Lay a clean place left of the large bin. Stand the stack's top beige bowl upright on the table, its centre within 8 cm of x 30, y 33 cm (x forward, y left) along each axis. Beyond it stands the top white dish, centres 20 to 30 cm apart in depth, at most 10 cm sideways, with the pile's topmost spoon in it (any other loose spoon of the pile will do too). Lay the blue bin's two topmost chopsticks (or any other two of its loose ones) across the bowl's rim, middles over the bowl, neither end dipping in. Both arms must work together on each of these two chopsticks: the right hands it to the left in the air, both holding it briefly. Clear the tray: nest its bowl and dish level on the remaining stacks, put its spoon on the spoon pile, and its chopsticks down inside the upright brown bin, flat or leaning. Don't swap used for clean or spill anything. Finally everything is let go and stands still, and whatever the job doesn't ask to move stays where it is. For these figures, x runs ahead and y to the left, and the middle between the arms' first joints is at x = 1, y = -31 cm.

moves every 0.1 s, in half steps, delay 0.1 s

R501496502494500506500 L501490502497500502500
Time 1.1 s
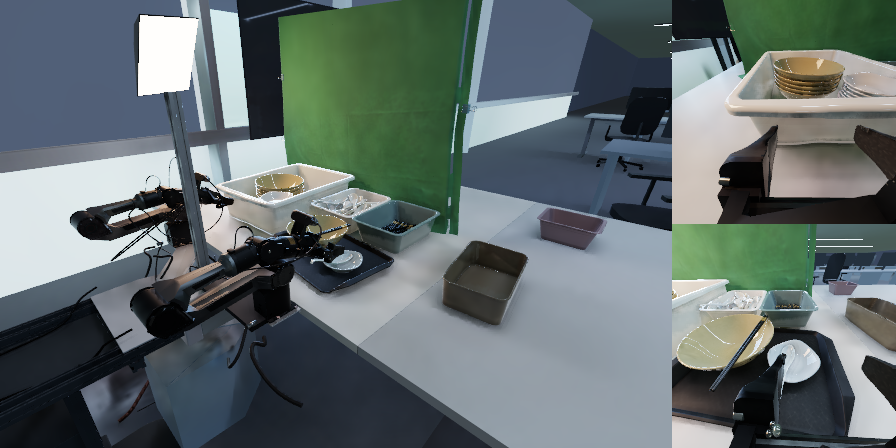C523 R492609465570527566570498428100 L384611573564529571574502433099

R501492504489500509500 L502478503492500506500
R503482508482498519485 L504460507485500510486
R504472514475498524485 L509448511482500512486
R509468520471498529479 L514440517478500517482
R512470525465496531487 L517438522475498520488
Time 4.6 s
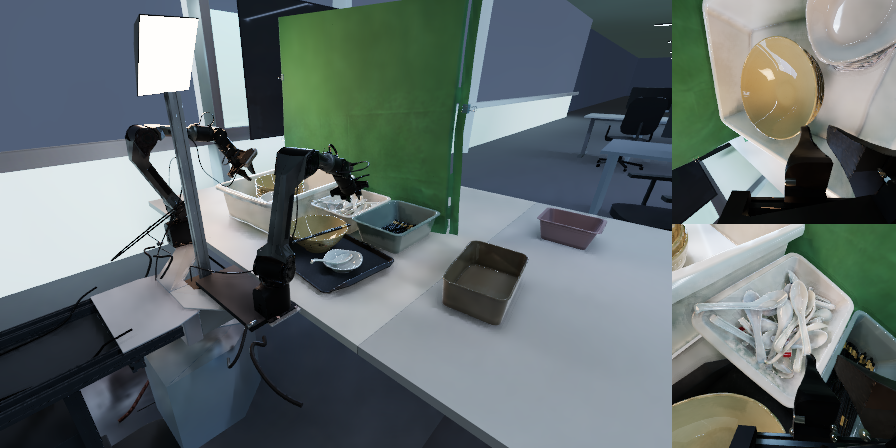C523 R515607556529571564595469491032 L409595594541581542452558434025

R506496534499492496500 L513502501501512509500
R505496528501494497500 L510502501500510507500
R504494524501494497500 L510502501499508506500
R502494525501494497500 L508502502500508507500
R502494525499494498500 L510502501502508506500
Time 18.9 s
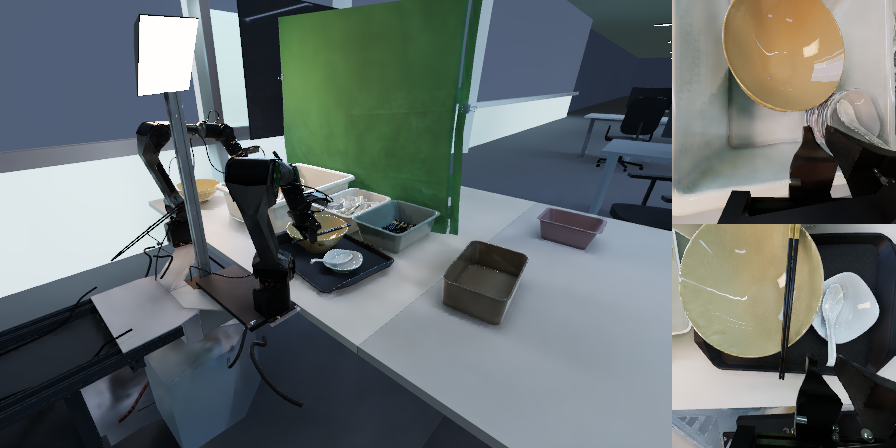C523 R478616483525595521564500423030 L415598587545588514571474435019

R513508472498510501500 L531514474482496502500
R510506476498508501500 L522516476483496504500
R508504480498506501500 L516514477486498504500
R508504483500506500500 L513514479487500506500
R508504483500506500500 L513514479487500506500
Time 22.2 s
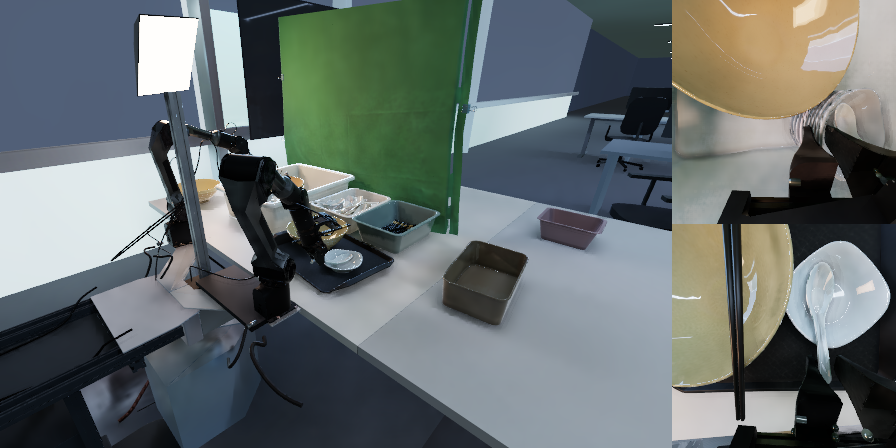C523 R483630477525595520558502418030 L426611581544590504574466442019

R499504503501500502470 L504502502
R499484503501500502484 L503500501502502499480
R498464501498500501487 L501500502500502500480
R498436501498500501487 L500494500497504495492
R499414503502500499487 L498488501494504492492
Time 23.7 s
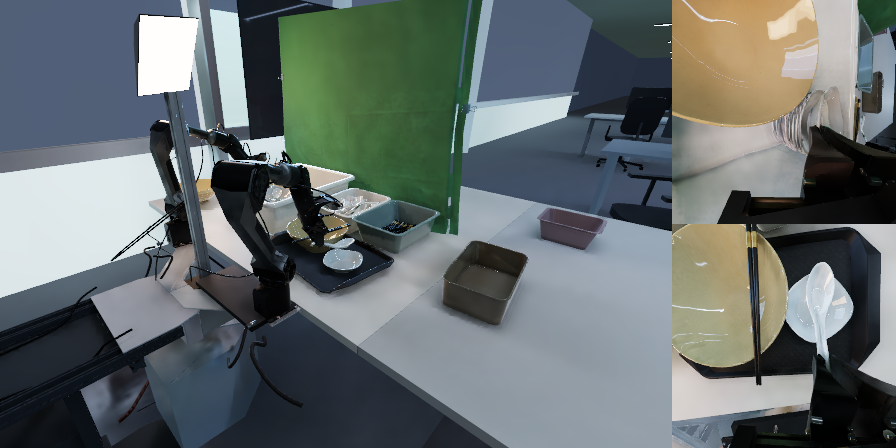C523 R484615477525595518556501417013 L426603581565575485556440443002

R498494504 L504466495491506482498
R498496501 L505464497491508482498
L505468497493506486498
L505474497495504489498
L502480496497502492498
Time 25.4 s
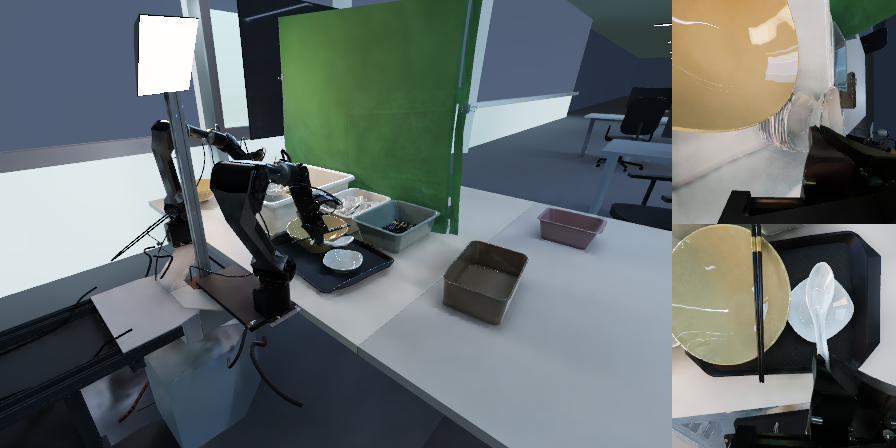C523 R484614477525595519557502418013 L427598580572566477546430446002

R510488529501490497490 L479490543502482503498
R513488537499488496490 L472490555502476506498
R520488547498484494490 L464490568501470509498
R523488556500482493490 L458490574502466511498
R526490564502478492490 L457490579501464512498
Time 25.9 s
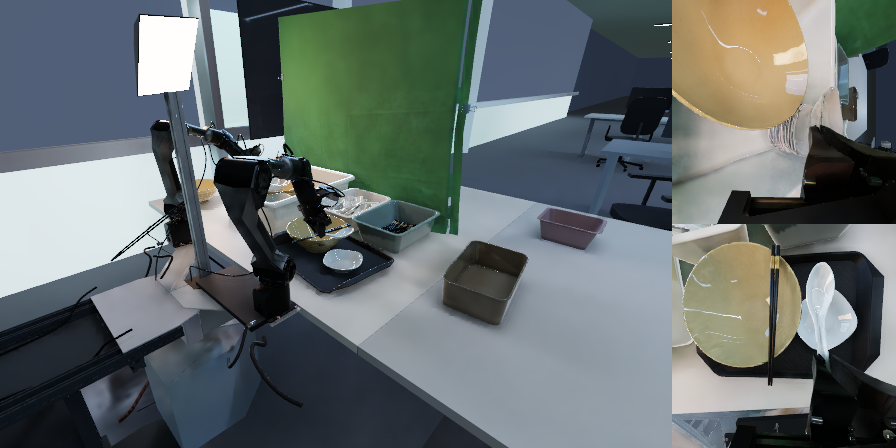C523 R485610483525594523563502423013 L423595590573567487554431452002

R529492568502478492490 L456490582501462512498
R530496569501478490490 L456492585501462512498
R530498569501480490490 L456496585501460512498
R530500569501480490490 L455498588499460510498
R531500568501478490490 L455498588499460510498
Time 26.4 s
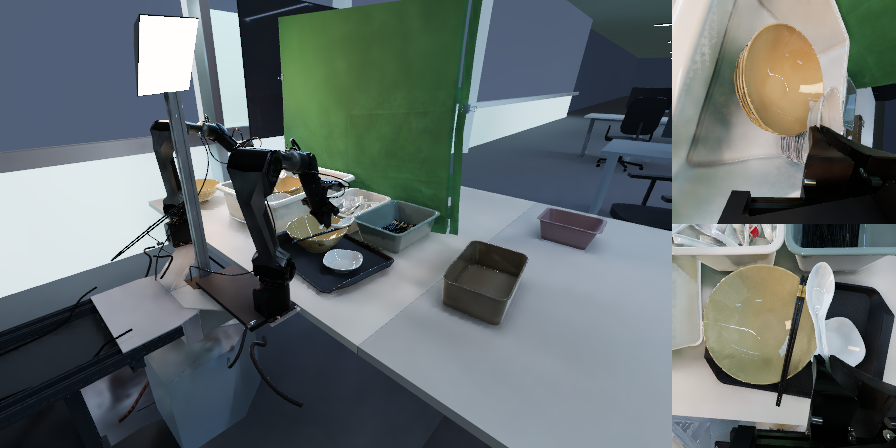C523 R490608497526593527574499433013 L415591605571571505568435466002

R531500568502478489490 L454496589499460510498
R533500567502478489490 L454496589499460510498
R532500570502480489490 L454496589499460510498
R532502570502480489490 L454496589500460507498
R532502570502480489490 L452496590500460507498
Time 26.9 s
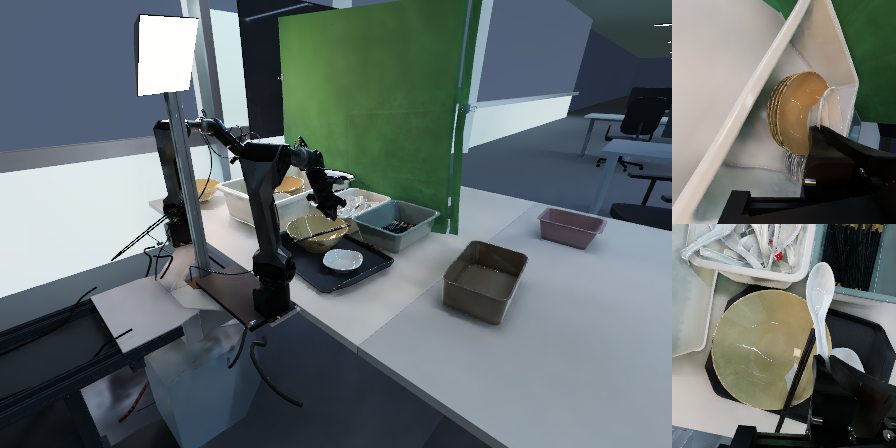C523 R494608509527591532583495444013 L407589619565574519576438483002

R533502567501480487490 L452494590500458507498
R533502567501480487490 L452494590500458507498
R533502567502480489490 L450494591503458508498
R534502569501480487490 L449496589503458508498
R534504569501482487490 L449496589503458505498
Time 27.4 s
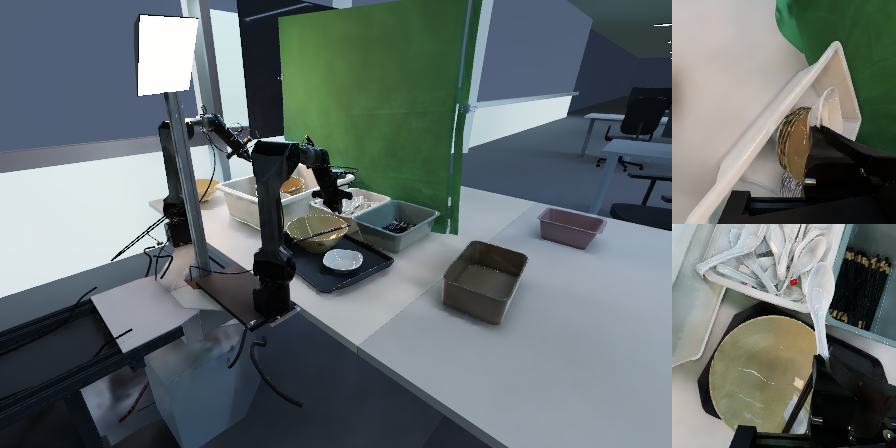C523 R499607523528589537590489459013 L398587636554576535580441506002

R532506570502482489490 L449504589503458505498
R531506568502480489490 L451510588503458505498
R533506567501480487490 L453524587506458506498
R533506567502482489490 L453534584506458506498
R531506568502482489490 L454542582508460504498
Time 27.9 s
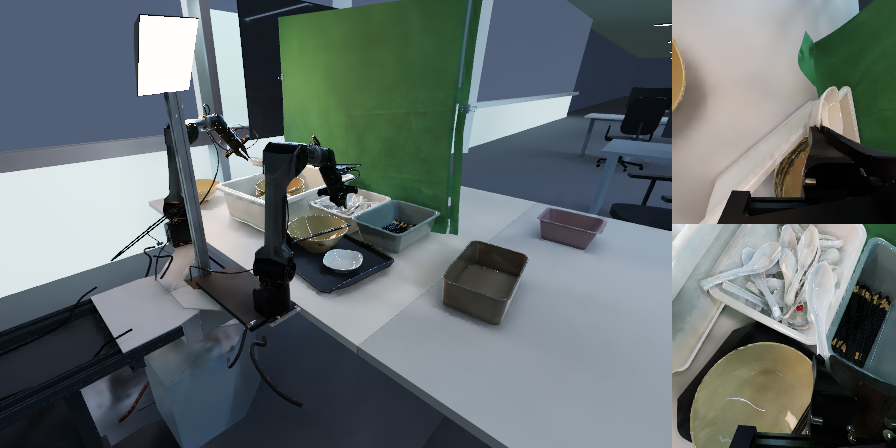C523 R504608537529586541594482472013 L390589651541578547577443527002

R533506567502482489490 L456548578508460504498
R531508568502482489490 L460552570508460504498
R533508567504482488490 L464558565508460504498
R533506567503482486490 L469570554508460504498
R533506567503482486490 L478576546509462503498
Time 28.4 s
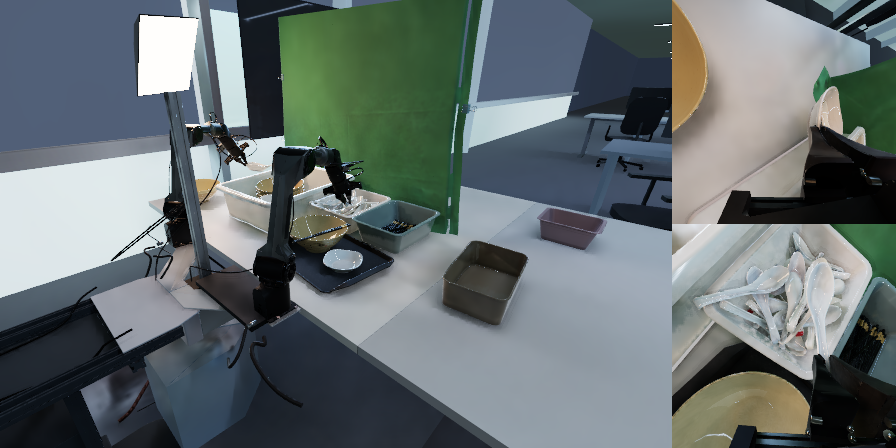C523 R509609550530584546596474485013 L383600664525578558568443547002

R532508565502484489490 L482580541509464503498
R531512564502484489490 L483578540511464505498
R527520551501486490490 L485574539511468505498
R524526539500490493490 L489566534511474502498
R520524525499494496490 L493550526511482502498
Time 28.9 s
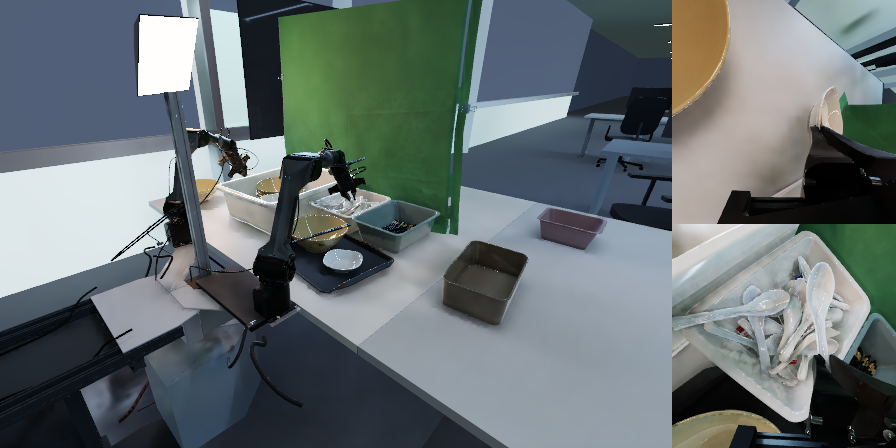C523 R514610563530581551594467497013 L379617670508577563554444562002

R518524519 L497540521508488502498
R514520514501498497490 L502534518508494502498
R513520513 L506530516507496503498
R512516511 L506526513507498503498
R512514511503500498490 L508520509507500503498
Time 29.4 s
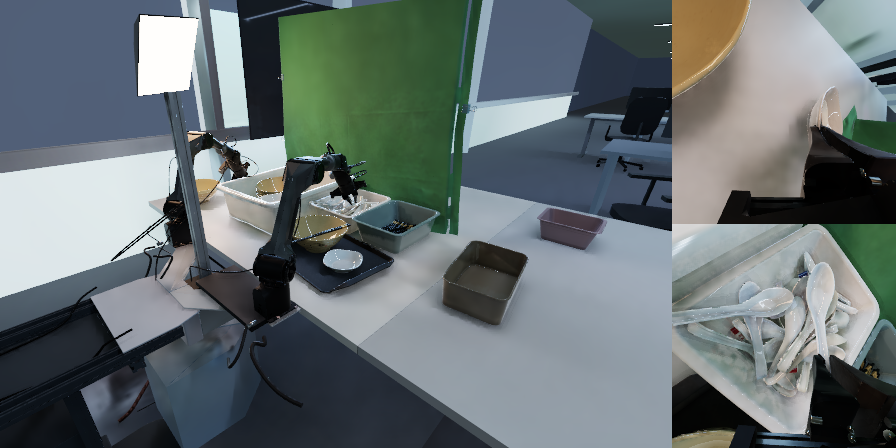C523 R515615566530581550594465501013 L377625672500576565548443567002

R510512508 L507518507506502501498
R512514507 L509516506506504501498
R511518505 L509518506506506501498
R509524503 L509518506504506502498
R509524499 L509514506504504502498
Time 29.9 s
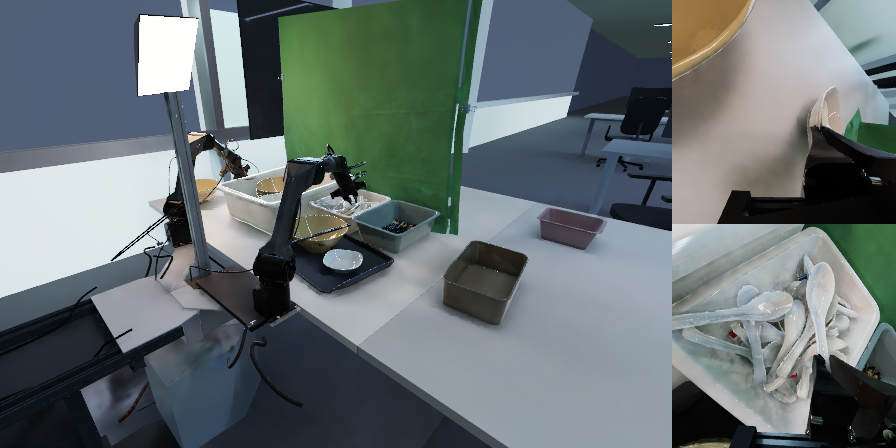C523 R515615568530580552593464501013 L376629673499576565547443567002

R508522497 L509508506504504502498
R508518497 L509504506506506501498
R509514499 L511500505506506501498
R511514498 L511500505507506503498
R511514498 L509500503504506502498
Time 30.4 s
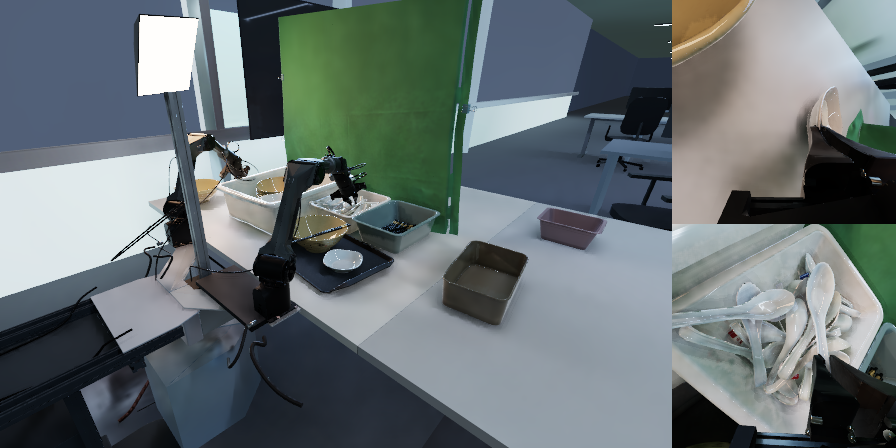C523 R515616568530580552593464501013 L376630673499576565546442567002

R508512497 L509500503504506502498
R508508497 L507500503
R503504498 L503502501
hold
hold
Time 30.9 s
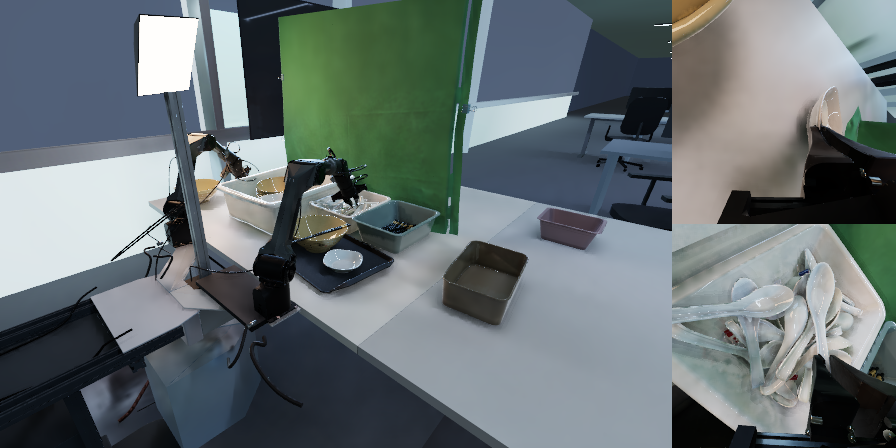C523 R516618568531580552593464501013 L377630673500574567548441565002

hold
hold
hold
R500500500501500502515 L500500500500500500514
R500500500500500500515 L500500500500500500514
R499484496501500502512 L503486491500500500510
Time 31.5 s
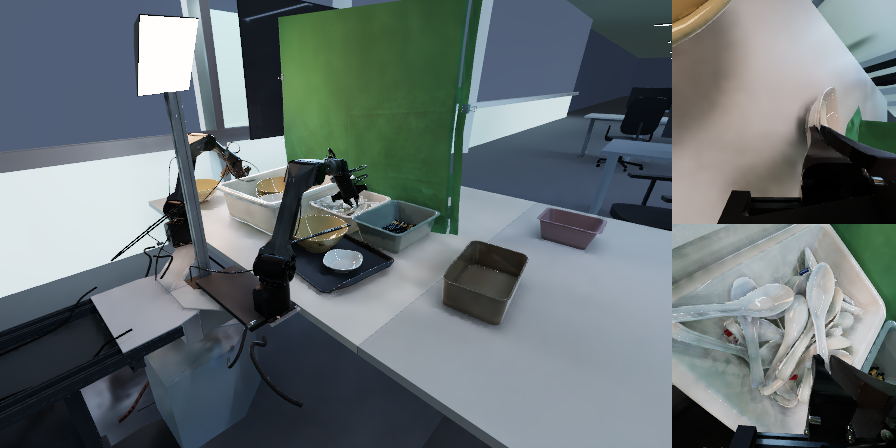C523 R516618567531580551593464501021 L378630673500574567549441565010

R497470492 L505472479
R500458483502506506500 L513454465498506501500
R502444474503512508500 L520436455499512498500
R508442468504522514500 L531432450499516498500
R514444464507528517500 L539436447496520498500
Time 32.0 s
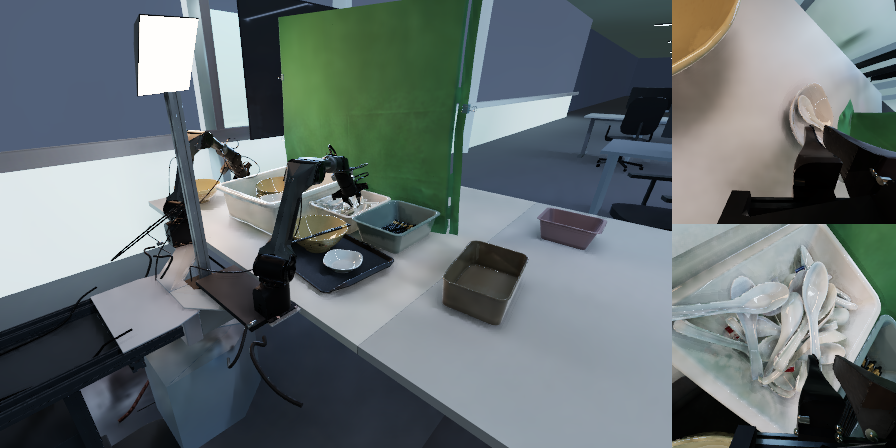C523 R517615565531581549594466497027 L380623669503573568553441561015

R520458462509534520496 L545442445494522499500
R525470459508538523500 L545444445494524499500
R527482458510540525495 L548446446493524497500
R525492454508540526500 L548446446493524497500
R522500454507538524500 L550444445493524497505
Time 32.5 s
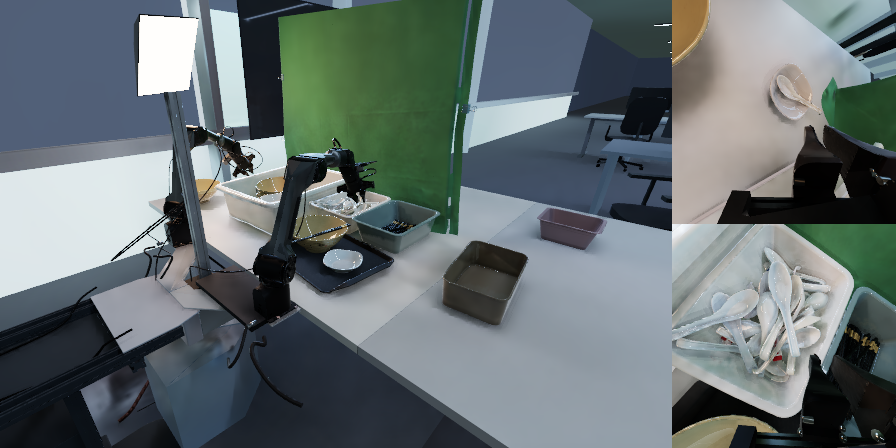C523 R522610558532583546594477476023 L388611661514573567561441553015

R522504454507538524500 L551440447495524496505
R522504454507540524495 L553440445497526495500
R523502456507540524495 L555440446498526497500
R523504456507540524500 L559450444498526497500
R520504455506540523500 L562456442497526495500
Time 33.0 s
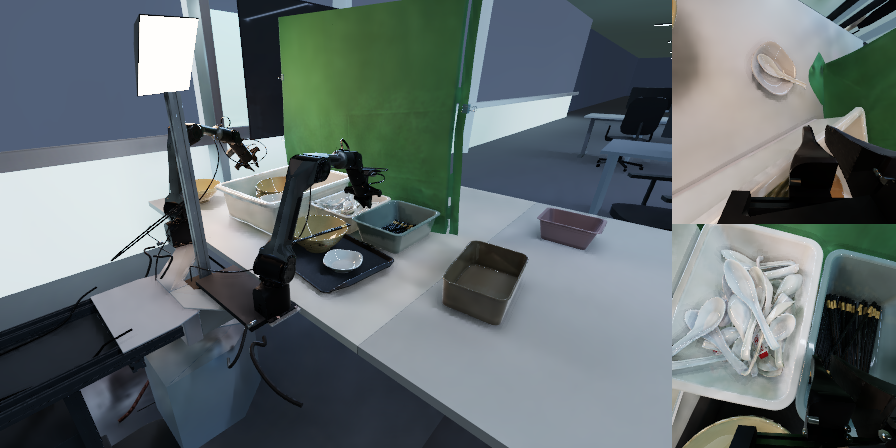C523 R529612549531586540585494447017 L399600651526575561570442541019

R520504455507540522500 L564466438495526496500
R520506455507540522500 L567474435495526496500
R521504457507540522500 L566478434497526495505
R519504461506536520500 L562482439497524495505
R513500469506528516500 L546488450495518496500
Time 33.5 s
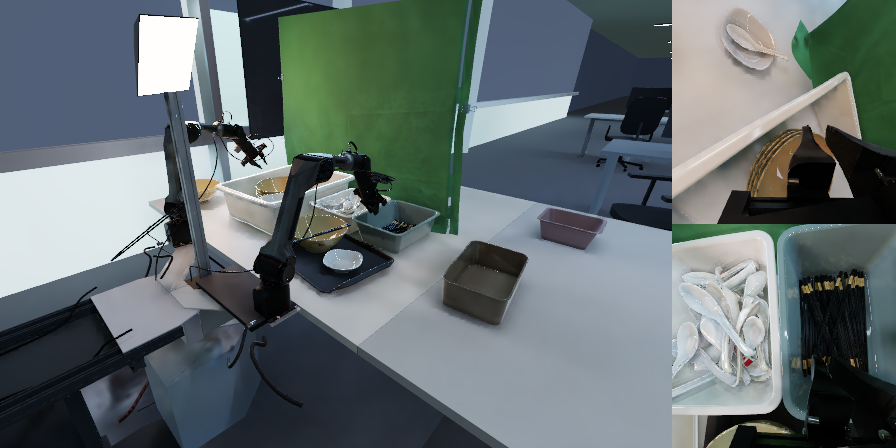C523 R534615541530589535566507426017 L412594640538575555576441528023

R508500476503522512500 L538494455495514496500
R504498481502518511500 L531496460496512498500
R502496482502516511500 L529496464496510498500
R502496482504514509500 L525494469496510498500
R501496487503510508500 L518496473495508496500
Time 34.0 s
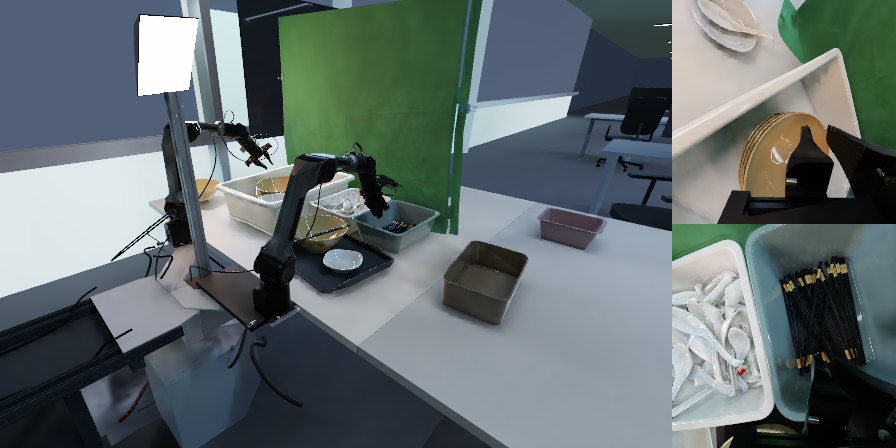C523 R537616537529590532555512417017 L419593634543574551578440521024

R499496488502508506500 L515496476495506496500
R499494491502508506500 L516496477496506498500
R499494488502508506500 L518496476494506499500
R499494488502510506500 L515496476494506499500
R499494491501508504500 L513494479496504498500
